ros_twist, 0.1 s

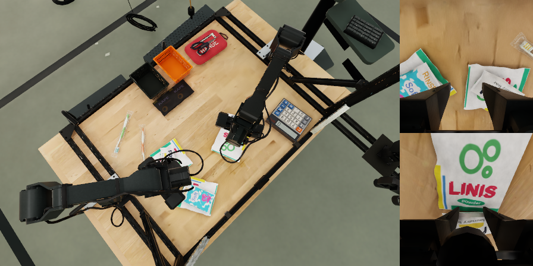R -129 -77 24, 4 0 -100, 87 49 3, 46. L -104 290 108, 1 0 -100, 100 -1 1, 44. Camera -198 199 888, 18 -17 -97, -67 -74 0

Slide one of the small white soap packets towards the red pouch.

right_twist: {linear: {x: 0.068, y: -0.116, z: -0.007}, angular: {x: -0.02, y: 0.06, z: 0.25}}
right_gripper: {position: 0.046}
left_twist: {linear: {x: 0.000, y: 0.000, z: 0.000}, angular: {x: 0.00, y: 0.00, z: 0.00}}
left_gripper: {position: 0.044}
